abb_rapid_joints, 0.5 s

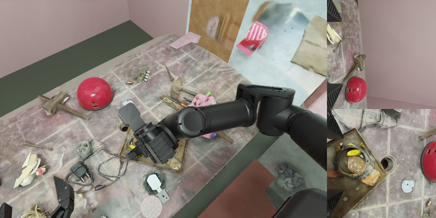R joints -55 -34 66 -110 -123 25 -90, 468 -71 72, 44 -5 -90, 0 -100 6, 92. L joints 6 8 14 -156 13 70 -11, 481 235 235, 95 -15 -27, -15 -99 1, 108. Camera 181 73 752, 43 -36 -83, -64 -77 0
T_ROB_R: MoveAbsJ [-54.5,-34.1,65.9,-109.8,-123.4,25.1,-89.8], vmax, fine, tool0;
T_ROB_R: g_MoveTo 91.9;
T_ROB_L: MoveAbsJ [6.4,7.6,14.1,-156.0,12.9,69.6,-10.6], vmax, fine, tool0;
T_ROB_L: g_MoveTo 107.8;

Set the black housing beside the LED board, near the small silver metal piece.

T_ROB_R: MoveAbsJ [-77.8,-32.2,101.5,-124.1,-130.1,-10.5,-89.9], vmax, fine, tool0;
T_ROB_R: g_MoveTo 91.6;
